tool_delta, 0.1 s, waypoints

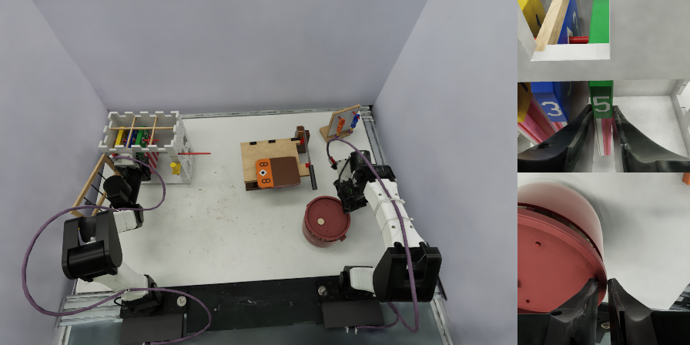R 283 865 351, -4 98 20, 96 -2 29, 7. L -411 837 528, 0 2 100, 100 1 0, 14. Camera 995, -1 87 49, 100 1 0

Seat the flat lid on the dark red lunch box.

R496499498501495500493 L501499499499500500514
